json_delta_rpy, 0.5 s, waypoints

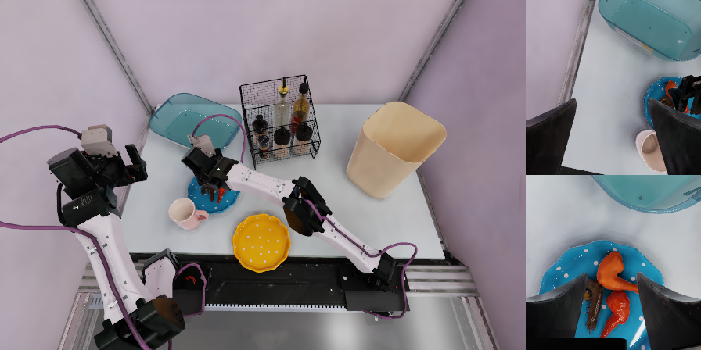R 356 226 71, 69 32 -65, 42 -91 0, 59. L 255 408 274, 89 14 -43, 16 -99 0, 85. Camera -124 8 849, 51 3 -86, 1 -100 -3

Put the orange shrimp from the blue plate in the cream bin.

{"right": {"position": {"x": 1.4, "y": 3.7, "z": -40.5}, "rotation": {"roll": -0.8, "pitch": -0.2, "yaw": -0.8}, "grip": 0.70}, "left": {"position": {"x": 0.2, "y": 0.1, "z": 0.3}, "rotation": {"roll": -0.1, "pitch": -0.2, "yaw": -0.2}}}
